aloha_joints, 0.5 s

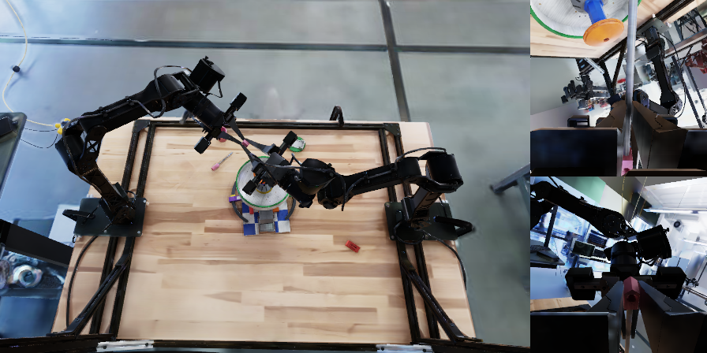R joints 4 101 68 46 41 -29, 81 51 359, 61 78 16, 71 -63 33, 12. L joints 39 94 86 -45 60 -109, 119 64 307, -50 -77 -40, 70 -63 34, 5. Camera -314 6 1024, 42 0 -91, 1 -100 1
[0.689, 1.646, 1.509, -0.787, 1.051, -1.899, 0.07, 0.076, 1.755, 1.189, 0.802, 0.716, -0.500, 0.15]

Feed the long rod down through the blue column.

[0.684, 1.645, 1.508, -0.780, 1.049, -1.906, 0.26, 0.078, 1.756, 1.189, 0.804, 0.719, -0.502, 0.00]
